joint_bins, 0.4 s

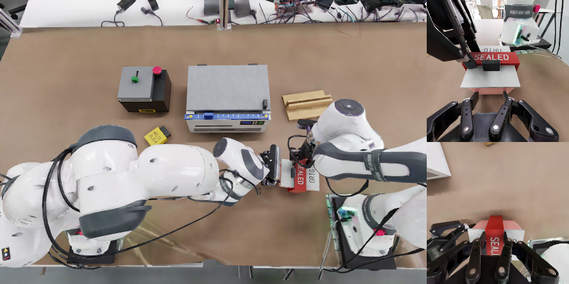R joints 28 -15 22 -168 26 146 34, 180 -292 91, -20 4 -98, -14 -99 -1, 44. L joints -78 46 -1 -95 -114 165 128, 152 -213 29, -11 -70 -70, -99 15 0, 60. Camera -14 35 938, 32 2 -95, 0 -100 -2

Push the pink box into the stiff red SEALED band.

128 128 128 128 128 128 128 13 128 128 128 128 127 128 128 179
